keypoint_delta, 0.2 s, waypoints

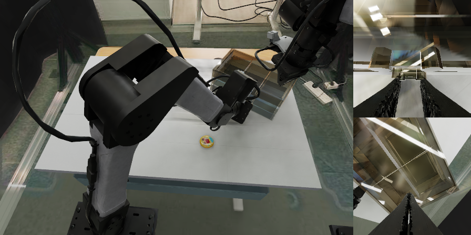R 284 445 424, -4 99 10, 94 0 34, 3. L 175 537 414, 44 67 60, 80 1 -60, 34. Camera 558, -4 82 57, 100 5 0

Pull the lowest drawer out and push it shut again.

R501526497510502483502502480 L499501503501497501511499496
